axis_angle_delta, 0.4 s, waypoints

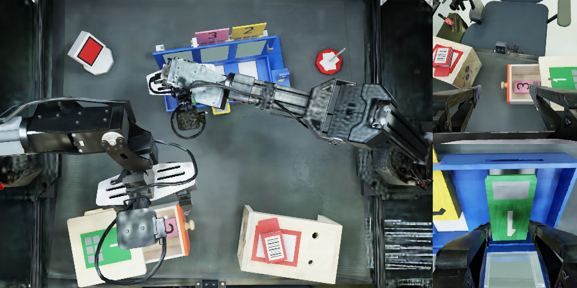R 197 63 33, 16 2 -99, -16 99 -1, 44. L -95 77 268, -65 -18 -74, -20 98 -7, 62. Camera -1 1 853, 5 -2 -100, 0 -100 2

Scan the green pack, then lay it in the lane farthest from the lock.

right position: 0.0 0.1 -0.8; rotation: 0.88 0.40 0.25 0.2; gripper: 3.8
left position: 0.0 0.0 0.0; rotation: 0.15 -0.81 -0.57 0.3; gripper: 6.2
